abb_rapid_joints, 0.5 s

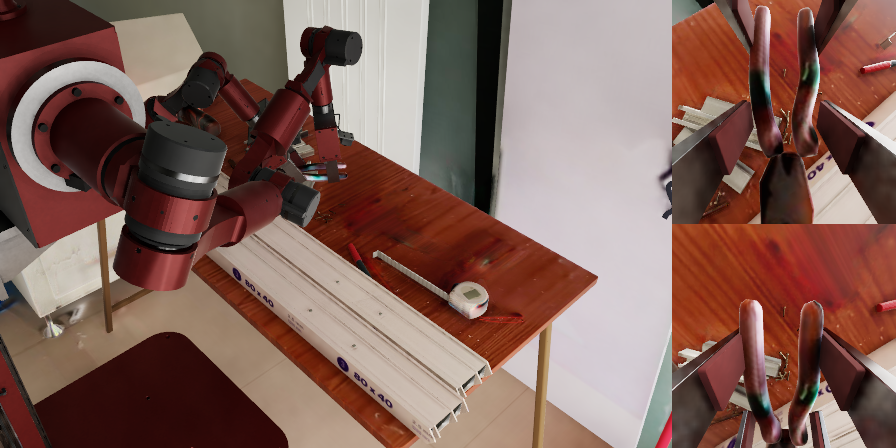R joints 153 -116 -88 -51 -22 112 53, 539 -78 98, 10 -9 -99, -63 -78 1, 50. L joints -105 -117 146 -99 12 97 -15, 482 -33 99, 42 -35 -84, -63 -77 1, 53. Camera -267 -934 873, 54 57 -62, 73 -69 0
T_ROB_R: MoveAbsJ [153.1,-116.1,-88.2,-51.4,-21.6,111.9,52.7], vmax, fine, tool0;
T_ROB_R: g_MoveTo 50.3;
T_ROB_L: MoveAbsJ [-105.1,-116.8,146.2,-98.7,12.3,97.0,-15.5], vmax, fine, tool0;
T_ROB_L: g_MoveTo 52.9;

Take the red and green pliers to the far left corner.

T_ROB_R: MoveAbsJ [154.2,-115.9,-87.7,-51.4,-21.6,112.9,51.9], vmax, fine, tool0;
T_ROB_R: g_MoveTo 75.6;
T_ROB_L: MoveAbsJ [-105.0,-116.8,146.1,-98.7,12.4,97.0,-15.3], vmax, fine, tool0;
T_ROB_L: g_MoveTo 11.6;
